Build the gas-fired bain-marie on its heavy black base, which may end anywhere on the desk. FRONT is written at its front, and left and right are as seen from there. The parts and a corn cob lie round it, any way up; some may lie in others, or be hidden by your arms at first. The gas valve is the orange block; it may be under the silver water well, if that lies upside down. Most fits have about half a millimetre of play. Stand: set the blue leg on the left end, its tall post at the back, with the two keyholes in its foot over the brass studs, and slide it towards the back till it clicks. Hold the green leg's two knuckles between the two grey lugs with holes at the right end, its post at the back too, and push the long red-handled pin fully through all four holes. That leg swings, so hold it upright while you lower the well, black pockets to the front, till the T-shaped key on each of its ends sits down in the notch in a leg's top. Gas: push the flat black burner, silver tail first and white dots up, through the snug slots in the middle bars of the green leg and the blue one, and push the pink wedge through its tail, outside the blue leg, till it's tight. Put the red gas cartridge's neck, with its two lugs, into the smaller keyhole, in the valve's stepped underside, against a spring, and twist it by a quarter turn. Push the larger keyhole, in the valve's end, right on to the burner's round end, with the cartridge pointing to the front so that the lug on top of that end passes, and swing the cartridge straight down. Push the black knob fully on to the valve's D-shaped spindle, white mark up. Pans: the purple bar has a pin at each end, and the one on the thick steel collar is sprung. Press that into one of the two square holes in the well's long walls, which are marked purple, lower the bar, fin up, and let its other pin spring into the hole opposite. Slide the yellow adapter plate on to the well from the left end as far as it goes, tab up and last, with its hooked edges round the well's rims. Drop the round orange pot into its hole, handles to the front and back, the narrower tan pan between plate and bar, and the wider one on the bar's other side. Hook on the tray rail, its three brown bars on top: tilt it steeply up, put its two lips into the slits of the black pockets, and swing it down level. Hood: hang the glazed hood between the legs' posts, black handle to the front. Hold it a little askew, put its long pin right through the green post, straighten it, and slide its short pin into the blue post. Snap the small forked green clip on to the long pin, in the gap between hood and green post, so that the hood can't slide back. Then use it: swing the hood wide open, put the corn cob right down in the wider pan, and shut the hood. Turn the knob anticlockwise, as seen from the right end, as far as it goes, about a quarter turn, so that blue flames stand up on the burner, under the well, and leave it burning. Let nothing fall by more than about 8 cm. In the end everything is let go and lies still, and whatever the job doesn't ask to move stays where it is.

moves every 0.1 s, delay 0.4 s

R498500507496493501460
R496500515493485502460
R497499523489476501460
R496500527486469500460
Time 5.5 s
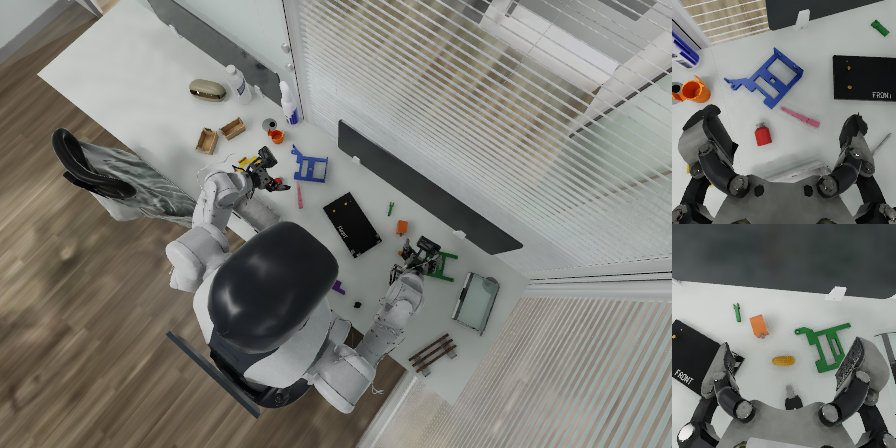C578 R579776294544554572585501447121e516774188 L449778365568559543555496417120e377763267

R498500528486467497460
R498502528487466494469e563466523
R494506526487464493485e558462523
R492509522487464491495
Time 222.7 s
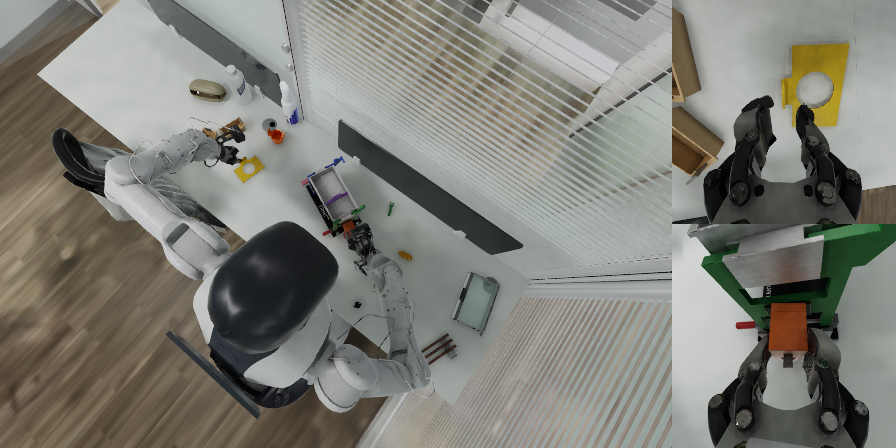C578 R514808317454545576588511547039e552756193 L392815397530593521560499420024e356701328

R498497501
R498497501
R498497501
R498497501
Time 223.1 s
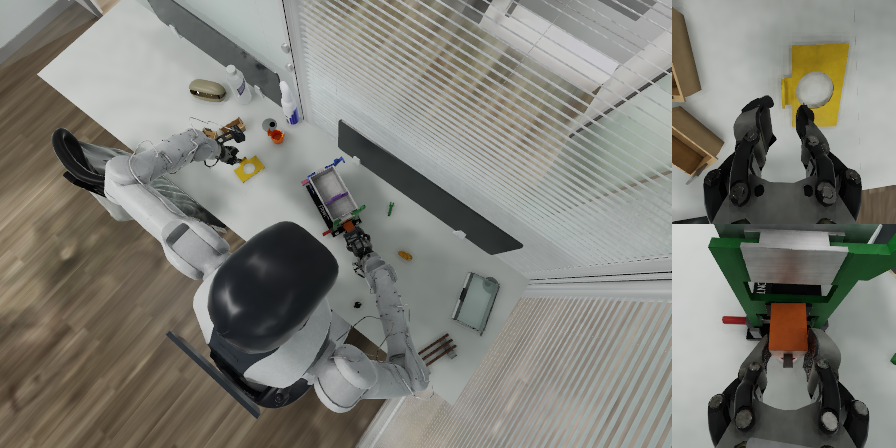C578 R514808316460545580588495547039e551757190 L392815397530593521560499420024e356702327

R498497501
R499497501
R499498501
R499498501
R500500500
R501501499500500500490
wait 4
L503508503
L504515505
L506515505500499499500
L505511506
L503507504
L503505503
L502505503
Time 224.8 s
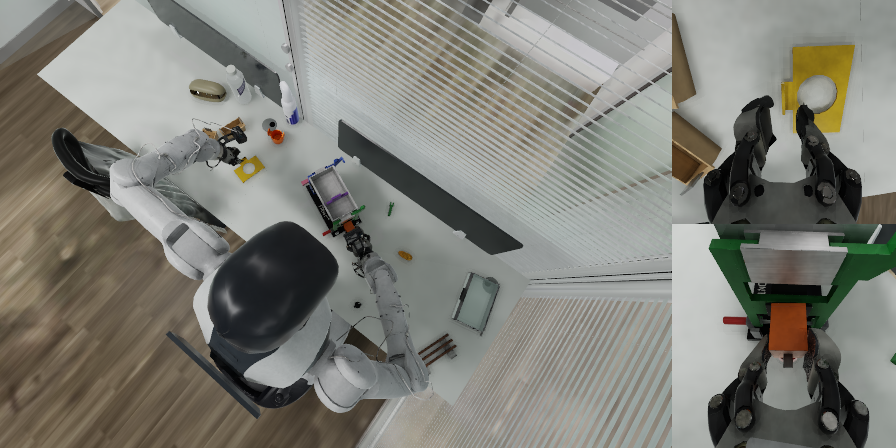C578 R514808316460545580588495547039e551757190 L393820398530593521561498420024e356707327

L503506502
L502506502
L502505502
L502505502
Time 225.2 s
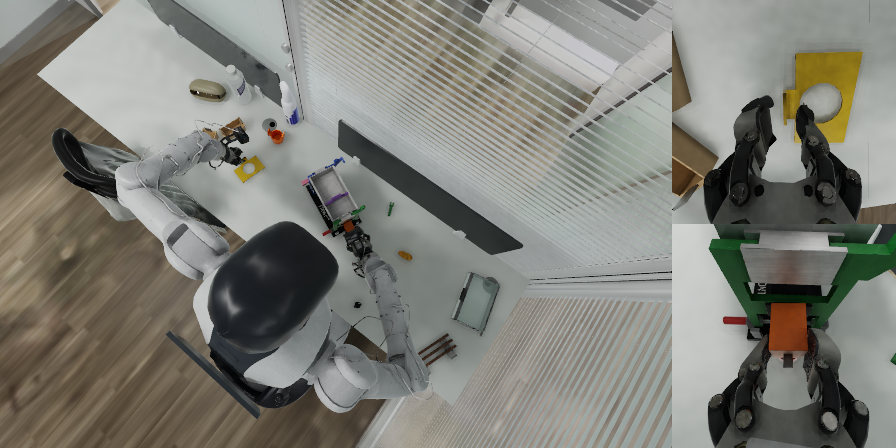C578 R514808316460545580588495547039e551757190 L395823399530593522561499421024e357711327

L501504502
L501501501500499500475
L500500500500499500475
L500500500500500500488
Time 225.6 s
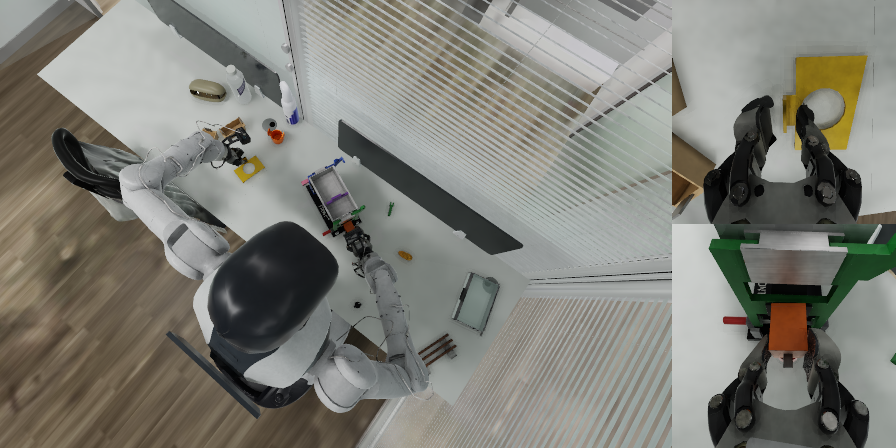C578 R514808316460545580588495547039e551757190 L395825400530593522561499421024e358714327

hold
hold
hold
hold
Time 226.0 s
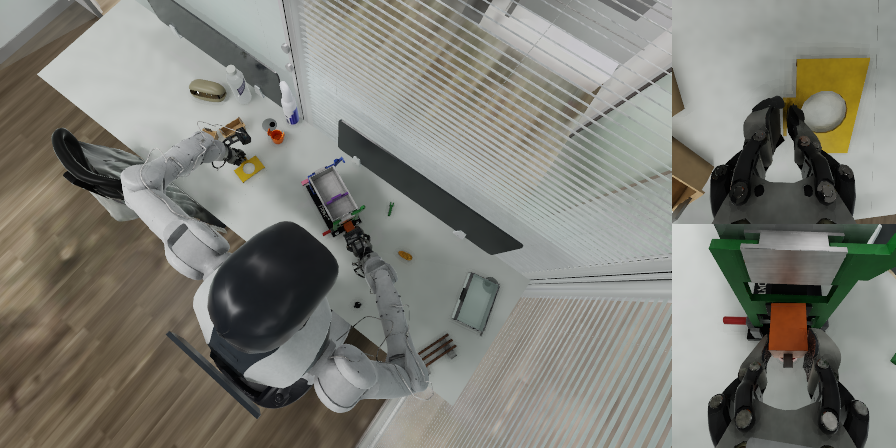C578 R514808316460545580588495547039e551757190 L395825400530593522562498421004e358714327

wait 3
R500500500500500500518 L500486500
R500500500500500500518 L500473500
R500500500500500499515 L506468501
R501502500 L513472499
R507495487 L531477497500503500497
R514489475499501500500 L543480497500504500497
R516489471497505505500 L555479497500504499497
